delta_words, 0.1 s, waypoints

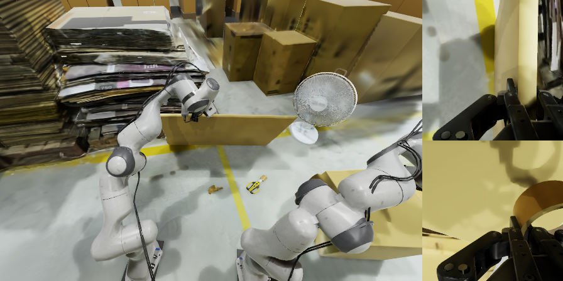R 893 657 343, 23 96 14, -44 -2 90, 9. L -99 665 786, -35 87 36, -2 -39 92, 19. Camera 1152, 2 75 67, 100 -3 0

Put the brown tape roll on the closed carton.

R right 13 down 48 away 2 tipnear 1 tipright 1 close 9 L away 1 tipaway 0 close 19
